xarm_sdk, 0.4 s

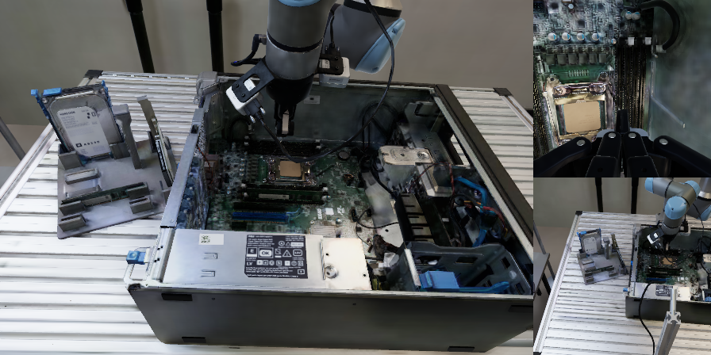R 275 -58 93, -25 1 -97, -97 3 25, 0. Camera 763 -112 477, -69 5 -72, 2 100 5
arm.set_servo_cartesian([275.4, -57.5, 92.6, 165.5, -0.1, -91.9])
arm.set_gripper_position(2)

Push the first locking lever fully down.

arm.set_servo_cartesian([277.4, -40.1, 77.5, 166.6, 0.1, -91.9])
arm.set_gripper_position(1)
